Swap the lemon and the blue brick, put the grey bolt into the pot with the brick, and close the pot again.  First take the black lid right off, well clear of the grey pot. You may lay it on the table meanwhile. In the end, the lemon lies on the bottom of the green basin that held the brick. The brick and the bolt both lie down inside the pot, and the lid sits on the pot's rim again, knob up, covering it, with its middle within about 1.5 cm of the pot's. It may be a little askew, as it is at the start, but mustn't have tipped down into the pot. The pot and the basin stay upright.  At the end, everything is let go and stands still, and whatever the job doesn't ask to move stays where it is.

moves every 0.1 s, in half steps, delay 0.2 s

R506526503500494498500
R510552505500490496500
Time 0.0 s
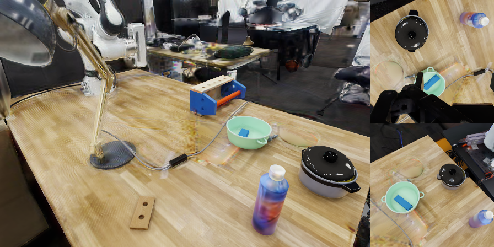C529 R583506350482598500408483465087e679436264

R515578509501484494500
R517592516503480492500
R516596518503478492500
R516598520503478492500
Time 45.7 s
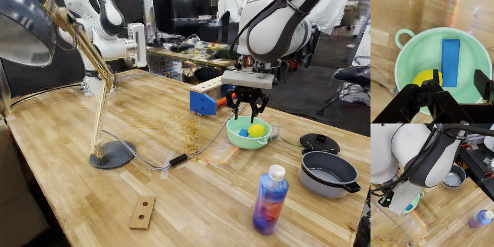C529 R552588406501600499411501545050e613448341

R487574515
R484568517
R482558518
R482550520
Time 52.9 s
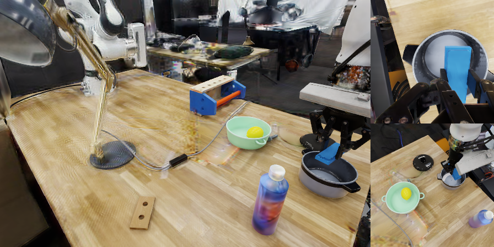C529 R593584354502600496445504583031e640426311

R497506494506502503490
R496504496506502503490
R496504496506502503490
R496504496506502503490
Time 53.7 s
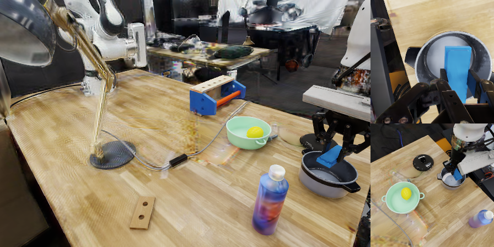C529 R593585353500600499445501584031e640426311

hold
hold
hold
R496522504
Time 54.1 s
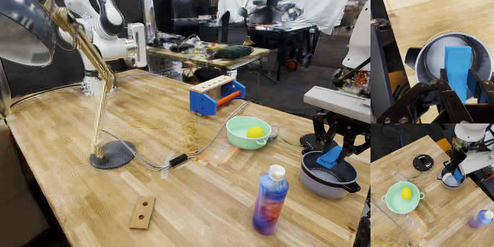C529 R593585353500600499445501584031e639426311

R493544507
R493564505
R496574504
R493566505
R493558507
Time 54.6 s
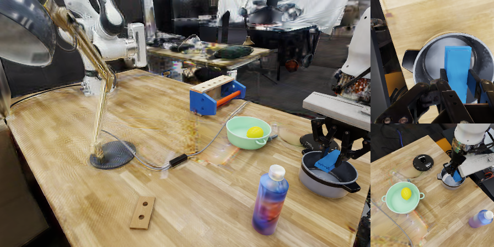C529 R593591353500600500445499583031e634428316

R491548509
R493540509
R493532509
R495526510
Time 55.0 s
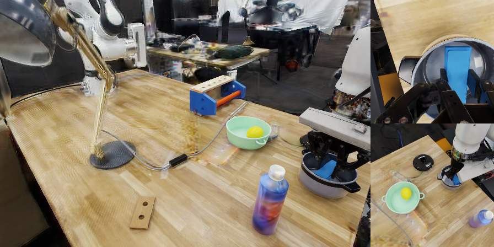C529 R593599352500600500444500583031e626432322

R497524510
R497522512
R497520512
R499518510
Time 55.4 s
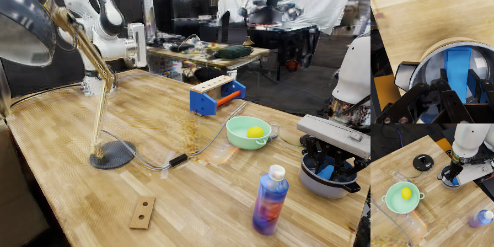C529 R593602352500600500444501583031e622435325

R499514508
R499510508
R499506510
R499504512
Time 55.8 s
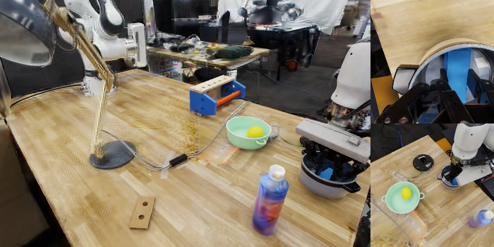C529 R593604352501600499444501583031e620436327

R499502512
R499502512500504500514
R499500510500502500507
R499500506500500500507
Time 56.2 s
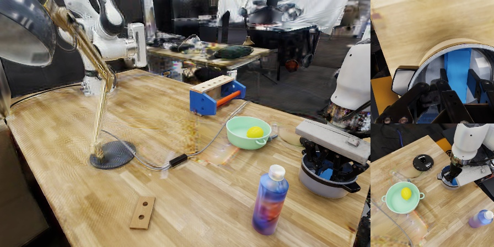C529 R593604353500600500446500584034e620437328

hold
hold
hold
hold
